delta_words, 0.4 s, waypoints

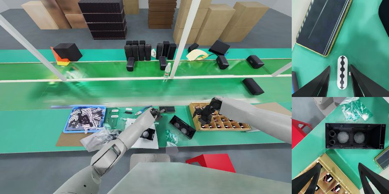R 416 728 239, -22 94 -26, -76 0 64, 75. L 131 888 340, 35 91 22, 42 6 -91, 41. Base. Head 0 58. Camera 904, 0 84 54, 100 0 0

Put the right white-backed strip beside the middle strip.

R right 0 open 1 L down 3 tipaway 0 open 2 B500500500
